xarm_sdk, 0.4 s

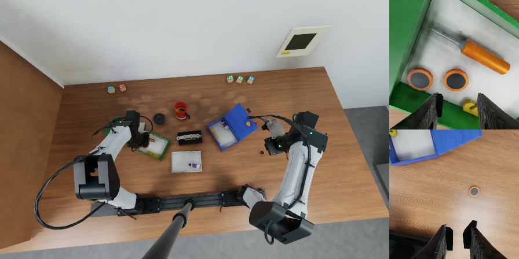R 209 -355 213, 20 4 -98, 21 -98 0, 24. L 305 235 47, 0 0 -100, 1 -100 0, 40. Camera 55 -27 896, 34 -2 -94, -8 -100 -1
right.set_servo_cartesian([208.9, -355.1, 213.0, 179.8, -11.8, 12.2])
right.set_gripper_position(198)
left.set_servo_cartesian([305.1, 234.8, 46.8, -179.9, -0.3, 0.6])
left.set_gripper_position(325)

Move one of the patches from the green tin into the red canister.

right.set_gripper_position(196)
left.set_servo_cartesian([303.8, 236.9, 28.6, -180.0, 0.0, 0.6])
left.set_gripper_position(333)
